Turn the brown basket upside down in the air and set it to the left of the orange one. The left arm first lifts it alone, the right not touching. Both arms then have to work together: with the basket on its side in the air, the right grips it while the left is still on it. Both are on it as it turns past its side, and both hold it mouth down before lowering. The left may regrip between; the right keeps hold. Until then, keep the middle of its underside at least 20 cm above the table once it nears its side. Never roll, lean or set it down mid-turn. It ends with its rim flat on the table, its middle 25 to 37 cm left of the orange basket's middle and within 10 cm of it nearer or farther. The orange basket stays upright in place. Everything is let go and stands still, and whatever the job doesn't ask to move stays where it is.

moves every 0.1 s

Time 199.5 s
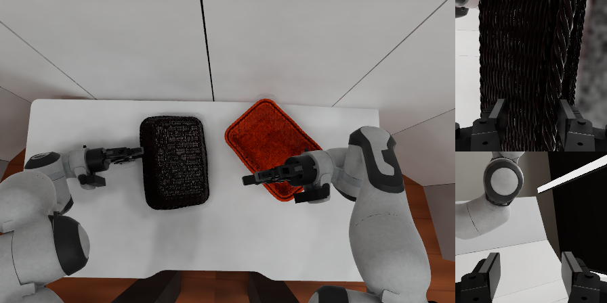C580 R511685268412456483543410510047e553628206 L432754295598505517496600495040e407653229

L502520492500505522516
L504521490499505522526
L506523488498505522514
L502522487497505524513
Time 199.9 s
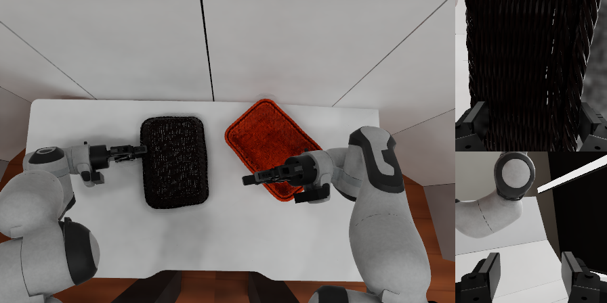C580 R511685268412456483543410510047e553628206 L434759296595526515475597494067e414646226

L496521487496504527500
L492517487496504528500
L489512487496504529500
L488508487497504521500
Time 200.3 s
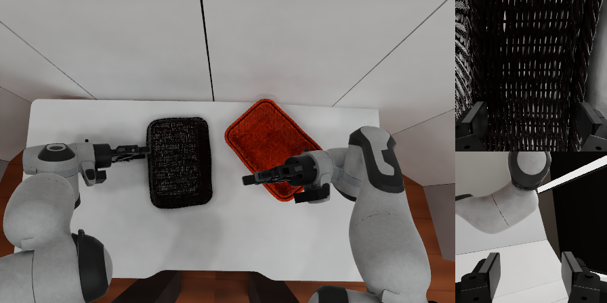C580 R511685268412456483543410510047e553628206 L433762295586550514451587491068e422640222

L487506487498504513500
L477504485500505507500
L466504484500506505500
L459494485502507504500
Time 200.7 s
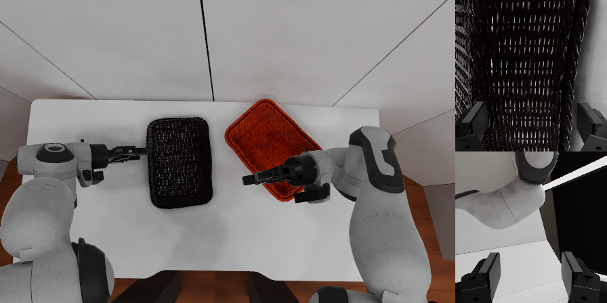C580 R511685268412456483543410509047e553627206 L429760294582556513445583490068e423636219

L460484487504508503500
L465477489506508502500
L473480491506508502500
L481483491505509502500
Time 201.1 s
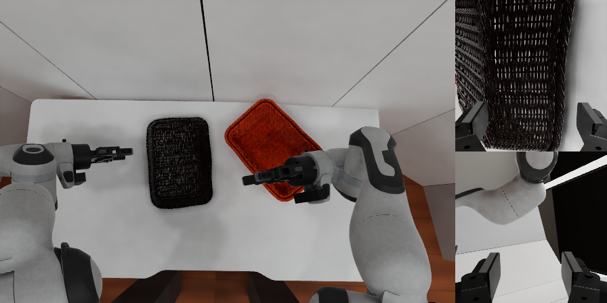C580 R511685268412455484544411509047e553627205 L420753293581556514444583493068e420633216

L487487490505509502500e499496496
L490491489505509502500e501498498
L491494489504509503500
L492498488503509503500
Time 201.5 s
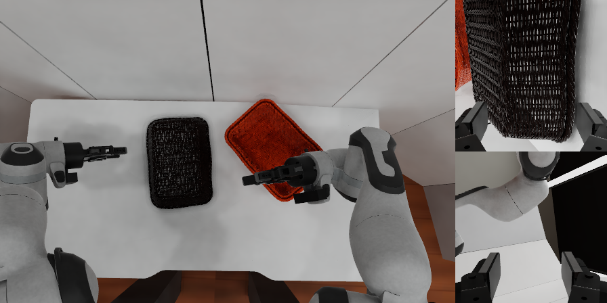C580 R511685268412455484544411510047e553627205 L418747293582555514444583498068e420630214

L493499488503508503500
L493499489503508503500
L492499489503508503500
L492498488503508503500
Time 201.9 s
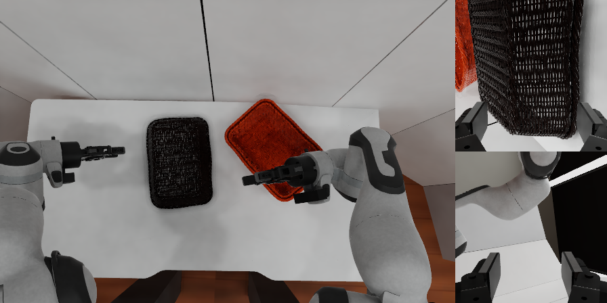C580 R511685268412455484544411509047e553627205 L417744293582555514444583500068e420629213

L493501489502508503500
L494503489502507503500e504502502
L495506489502507503500e505503503
L496508489501507503500
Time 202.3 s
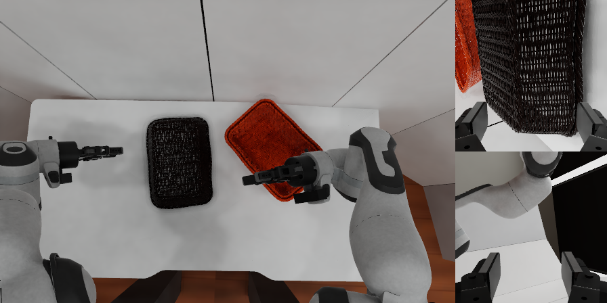C580 R511685268412455484544410509047e553627205 L416742293582555514444583501068e420628212

L496510490501506503500
L495510491501506503500
L495510492501505503500
L495508495500504502500
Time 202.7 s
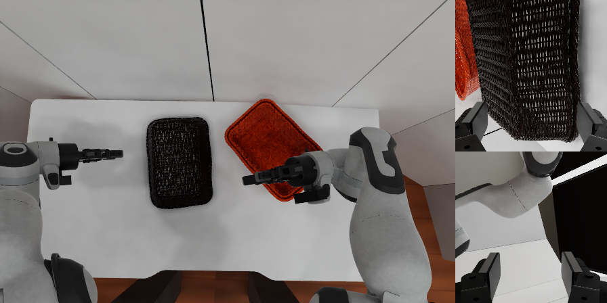C580 R511685268412456484543410509047e553627205 L416743291582557512443582505068e421628212

L497507498
L498505500
L499503502
L499501503
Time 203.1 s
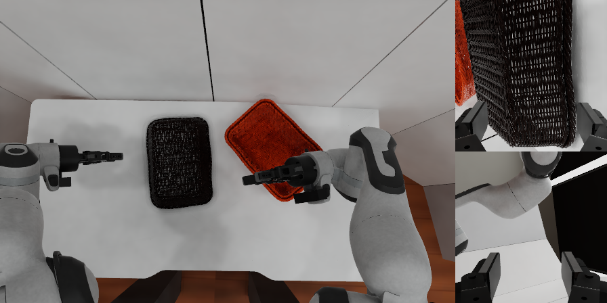C580 R511685268412456484543410509047e553627205 L416745289581557510442581505068e421629213

L499499504
L499499504
L499499503
hold
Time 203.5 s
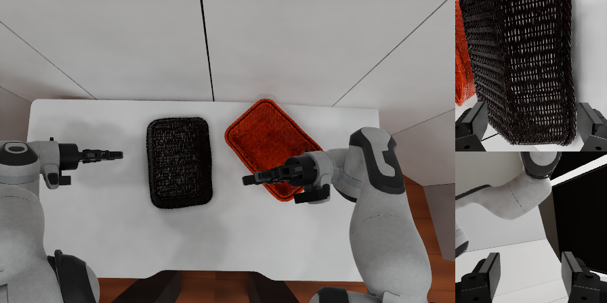C580 R511685268412456484543410509047e553627205 L415745290581557510442581506068e421630214

hold
hold
hold
hold
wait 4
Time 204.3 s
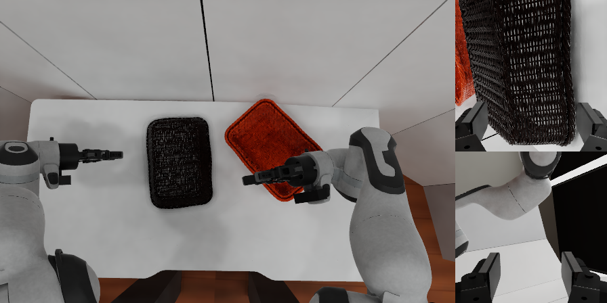C580 R511685268412456484543410509047e553627205 L415745290581557510442581505068e421630214

hold
hold
hold
hold
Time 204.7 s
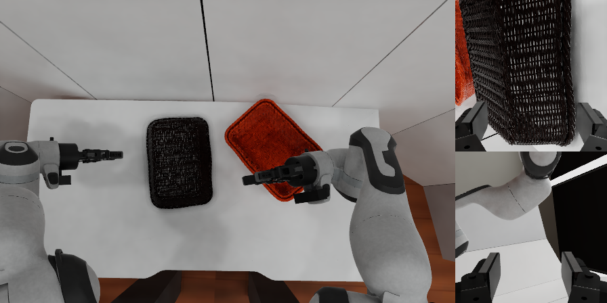C580 R511685268412456484543410509047e553627205 L415745290581557510442581505068e421630214

hold
hold
hold
hold
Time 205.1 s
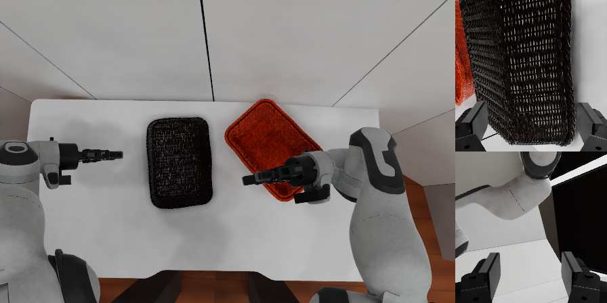C580 R511685268412456484543410509047e553627205 L415745290581557510442581505068e421630214

done
